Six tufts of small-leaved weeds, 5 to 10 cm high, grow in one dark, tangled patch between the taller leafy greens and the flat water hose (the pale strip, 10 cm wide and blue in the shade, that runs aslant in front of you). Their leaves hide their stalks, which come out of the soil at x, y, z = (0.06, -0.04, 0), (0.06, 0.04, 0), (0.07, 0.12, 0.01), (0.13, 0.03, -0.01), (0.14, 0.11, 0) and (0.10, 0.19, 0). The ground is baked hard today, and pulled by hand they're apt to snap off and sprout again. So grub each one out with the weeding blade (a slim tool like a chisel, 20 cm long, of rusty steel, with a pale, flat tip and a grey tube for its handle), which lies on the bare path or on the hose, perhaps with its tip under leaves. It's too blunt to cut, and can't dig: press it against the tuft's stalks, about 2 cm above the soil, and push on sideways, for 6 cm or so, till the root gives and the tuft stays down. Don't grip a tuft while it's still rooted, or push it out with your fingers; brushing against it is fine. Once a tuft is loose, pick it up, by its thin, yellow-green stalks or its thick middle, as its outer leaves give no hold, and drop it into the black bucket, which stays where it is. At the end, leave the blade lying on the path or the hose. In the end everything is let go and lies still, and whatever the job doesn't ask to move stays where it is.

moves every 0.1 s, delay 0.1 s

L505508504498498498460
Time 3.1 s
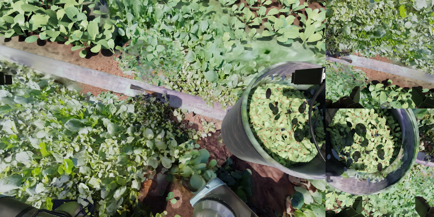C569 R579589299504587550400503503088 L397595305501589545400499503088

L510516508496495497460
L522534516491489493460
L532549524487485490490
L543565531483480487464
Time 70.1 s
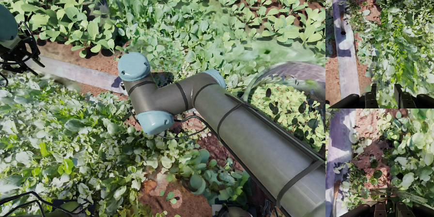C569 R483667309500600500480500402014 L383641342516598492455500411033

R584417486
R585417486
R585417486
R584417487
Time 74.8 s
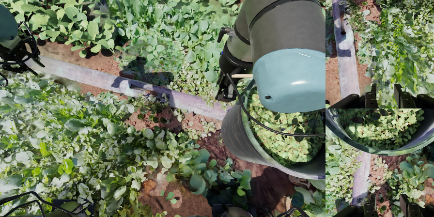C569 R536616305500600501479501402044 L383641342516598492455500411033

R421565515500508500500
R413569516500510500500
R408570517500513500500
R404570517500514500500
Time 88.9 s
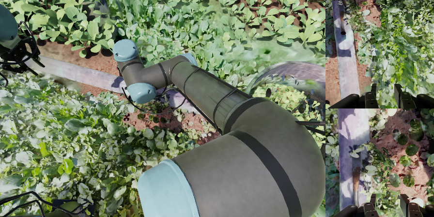C569 R470692338500600500468500405044 L383641342516598492455500411033

R497533499
R499520499
R499511499
R500506499
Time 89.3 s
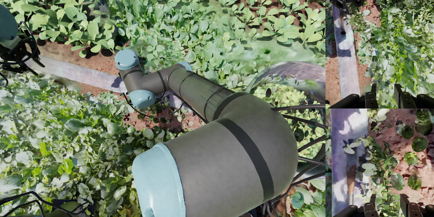C569 R469701338500600500469500405044 L383641342516598492455500411033

R500503499
hold
hold
hold
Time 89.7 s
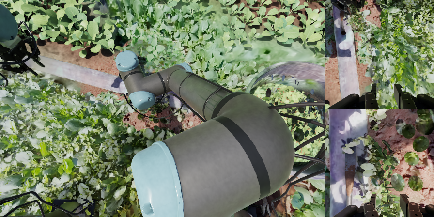C569 R469702338500600500469500405044 L383641342516598492455500411033

hold
hold
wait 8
R500508501497499501493
R500516502493498502493
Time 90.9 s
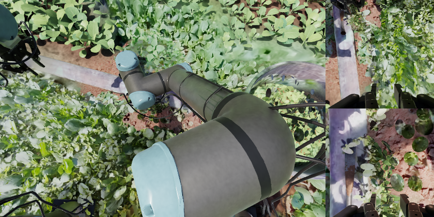C569 R469702338500600500469500405044 L383641342516598492455500411033

R501531503486497504493
R502544503481496506490
R502545501483497505500
R501543499486497504500
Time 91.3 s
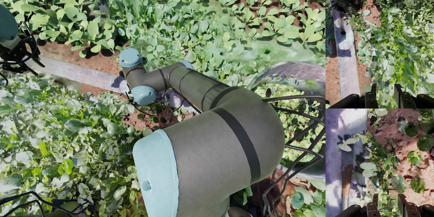C569 R469707338498600491471490405036 L383641342516598492455500411033

R501535497491498503500
R500529496495499502500
R500520497497500501500
R500514498
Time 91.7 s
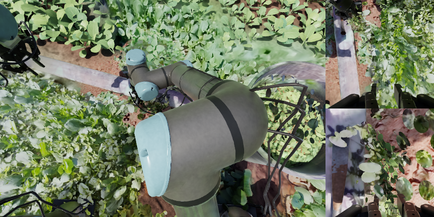C569 R469716338495598482474481405034 L383641342516598492455500411033

R500509498
R500505499
R500504499
R501503499
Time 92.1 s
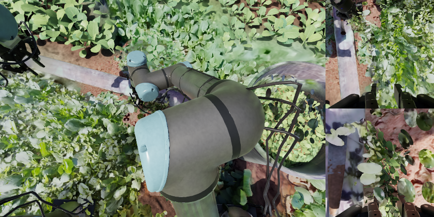C569 R469718338495598481473480406034 L383641342516598492455500411033

R501502499
R501502500
hold
R500500499500500500466
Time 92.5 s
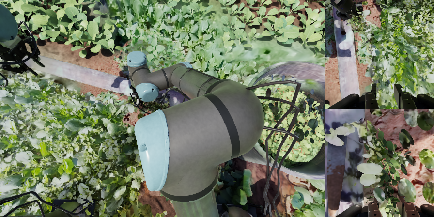C569 R469718338495598481473480406034 L383641342516598492455500411033

R500500499500500500466
R500499499500500500466
R500500499
R500499500500500500479
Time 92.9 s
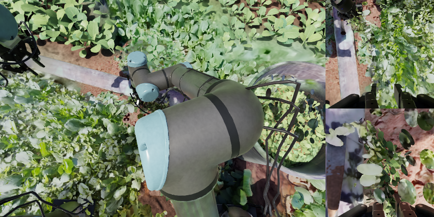C569 R469719338495598481473480406017 L383641342516598492455500411033

R500499500500500500487
R500499500500500500487
R500499500500500500487
R500491502
R501482504
R502458509
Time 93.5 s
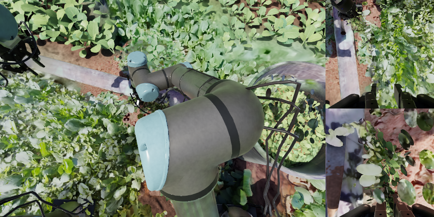C569 R469718337495598480473480406013 L383641342516598492455500411033

R503436515
R510414515
R517399514
R533394505
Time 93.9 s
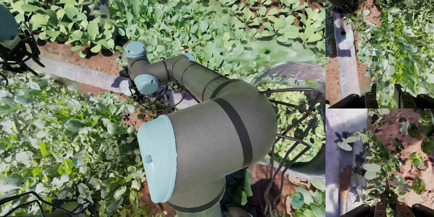C569 R470705340495598480473479406013 L383641342516598492455500411033

R545394497
R559399487
R569405479
R576410472
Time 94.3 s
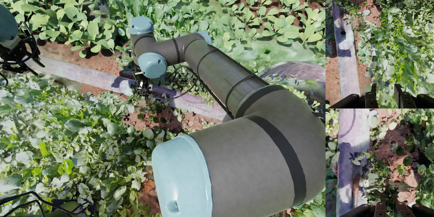C569 R479680340494598481473480406013 L383641342516598492455500411033

R580413469
R581415467
R582416466
R582416466
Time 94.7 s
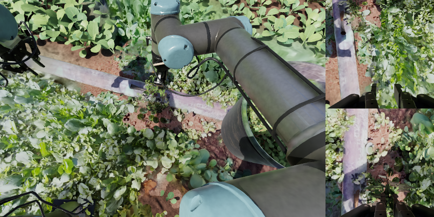C569 R498658333494598481473480406013 L383641342516598492455500411033

R582416466
R582416467
R582417468
R575423472
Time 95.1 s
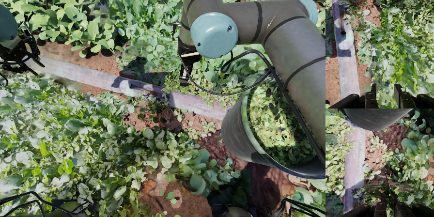C569 R518638325494598480473480406013 L383641342516598492455500411033

R569429476
R560439480
R553447484
R561453482
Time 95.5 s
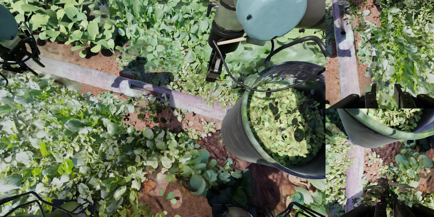C569 R535621319494598480473480406013 L383641342516598492455500411033

R571456480
R587470475
R599484472
R604500470
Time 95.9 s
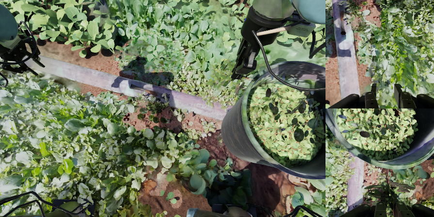C569 R551611314494598481473480406013 L383641342516598492455500411033

R605514469
R594519472
R584520476
R564517481
